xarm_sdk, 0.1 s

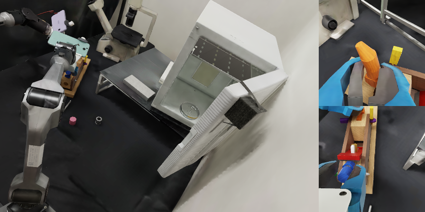R 473 76 136, 55 34 -76, 50 -87 -3, 35. L 656 176 106, 68 -54 -50, -64 -77 -2, 23. Camera -174 -509 867, 74 13 -66, 47 -80 37
right.set_servo_cartesian([473.3, 75.9, 135.5, -178.0, -40.6, 28.7])
right.set_gripper_position(203)
left.set_servo_cartesian([656.2, 176.5, 105.6, -177.2, -59.8, -41.9])
left.set_gripper_position(130)

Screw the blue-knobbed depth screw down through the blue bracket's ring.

right.set_servo_cartesian([468.8, 75.6, 131.7, -182.0, -40.1, 31.2])
right.set_gripper_position(204)
left.set_servo_cartesian([656.4, 176.7, 105.6, -177.2, -59.8, -41.9])
left.set_gripper_position(34)
